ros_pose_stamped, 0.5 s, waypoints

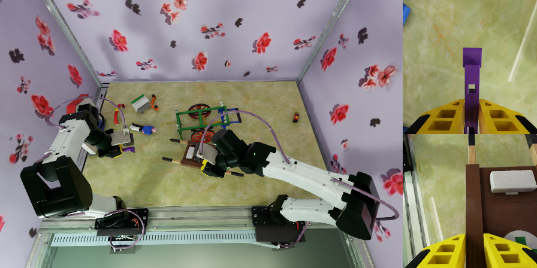R 159 -20 159, 14 61 -78, 96 -28 -4, 17. L 250 328 113, 8 -24 -97, -96 -27 -1, 12. Camera -106 -5 847, 50 -1 -86, -1 -100 0
right_pose: {position: {x: 0.1589, y: -0.0202, z: 0.1594}, orientation: {x: -0.757, y: -0.561, z: -0.255, w: 0.217}}
right_gripper: {position: 0.0168}
left_pose: {position: {x: 0.2502, y: 0.3280, z: 0.1130}, orientation: {x: 0.791, y: -0.598, z: 0.106, w: 0.073}}
left_gripper: {position: 0.0119}

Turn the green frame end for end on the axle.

right_pose: {position: {x: 0.1466, y: 0.0581, z: 0.1263}, orientation: {x: -0.703, y: -0.602, z: -0.288, w: 0.245}}
right_gripper: {position: 0.0000}
left_pose: {position: {x: 0.2506, y: 0.3277, z: 0.1137}, orientation: {x: 0.790, y: -0.600, z: 0.103, w: 0.076}}
left_gripper: {position: 0.0000}
